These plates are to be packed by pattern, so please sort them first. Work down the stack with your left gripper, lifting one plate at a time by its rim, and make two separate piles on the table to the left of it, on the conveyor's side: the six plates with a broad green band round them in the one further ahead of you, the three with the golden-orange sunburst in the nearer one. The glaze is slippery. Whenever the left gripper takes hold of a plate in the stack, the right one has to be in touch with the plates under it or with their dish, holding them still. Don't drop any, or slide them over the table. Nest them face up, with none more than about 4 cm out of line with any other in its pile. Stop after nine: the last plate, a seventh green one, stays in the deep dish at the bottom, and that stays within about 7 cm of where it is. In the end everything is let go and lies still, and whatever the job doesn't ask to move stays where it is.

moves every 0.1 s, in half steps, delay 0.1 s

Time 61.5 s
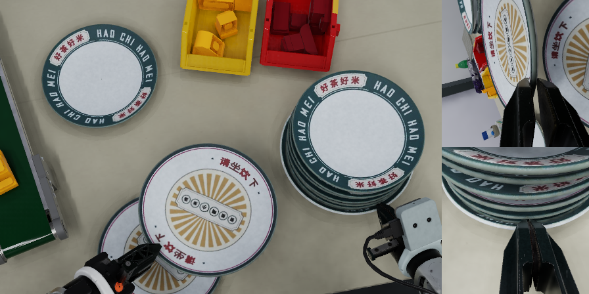C569 R556721313468549581593501537000e565707234 L487704292566548558467588465007e425685227

R496506497 L426550462505508493495
R498506498 L436560469505506495495
R498506498 L440572468
R496506497 L461568473495502495495
R498506498 L479560479493500495495
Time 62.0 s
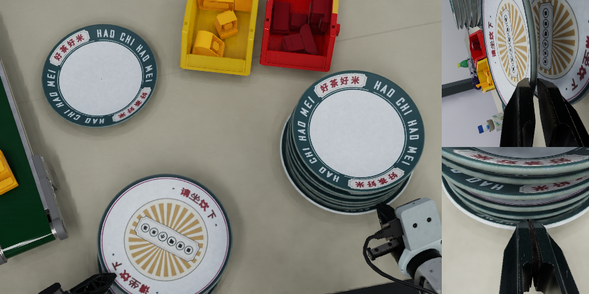C569 R556721313468549581593501537000e565707234 L471716285569543558467590472007e426685216

R496506497 L496550483491500495495
R496506497 L502544486491500495495
R496506497 L504528486493500493514
R496506497 L504518488493498493511
R498506498 L502514486490498497507
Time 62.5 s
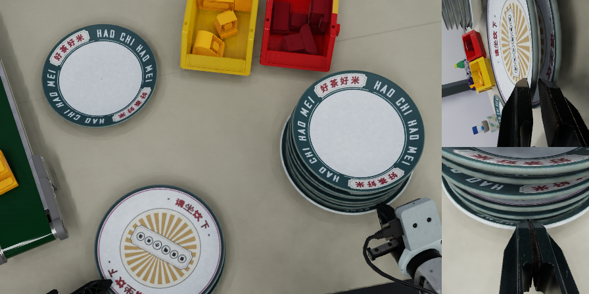C569 R556721313468549581593501537000e565707234 L471722285570541558468591474017e428690217

R498506498 L502514486488498496500
R496506497 L502514486488498496500
R498506498 L502514484488498496500
R498506498 L502510488492498497500
R496506497 L501506494
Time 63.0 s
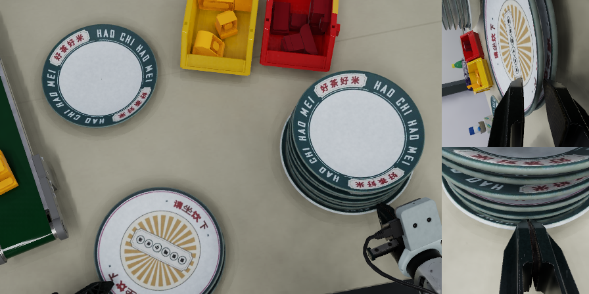C569 R556721313468549581593501537000e565707234 L471723284570542557470591471017e428690216

R498506498 L501506496
R498506498 L501506496
R498506498 L501506496
R498506498 L501504496
R498506498 L501504496
R498506498 L501504496
R498506498 L501504496
R498506498 L500504498
R498506498 L500504498
R498506498
R498506498
R498506498 L491502491
R498506498 L482500483
